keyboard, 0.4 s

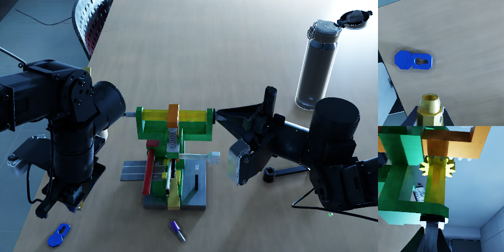R 61 433 524, -85 1 53, 0 -100 2, 10. L -188 529 415, -17 98 2, 36 4 93, 19. Camera 600, 0 65 76, 100 0 0

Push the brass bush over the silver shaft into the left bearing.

R> x10 L> a5 r10 w9 k1 e16 l2 x19
